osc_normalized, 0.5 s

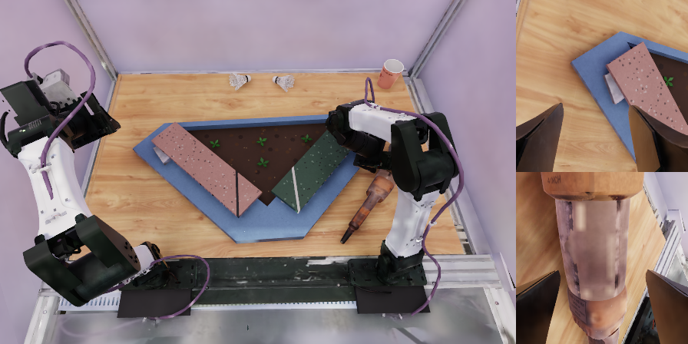R 281 -340 76, -3 -82 -57, -53 -47 71, 83. L 323 424 238, 77 0 -63, 24 -93 28, 62. Camera -122 44 838, 46 -1 -89, -2 -100 0

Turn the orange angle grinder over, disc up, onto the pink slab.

[-0.019, -0.078, -0.069, 0.004, -0.002, 0.001, -0.92, 0.000, 0.000, 0.000, 0.000, 0.000, 0.000, -0.42]
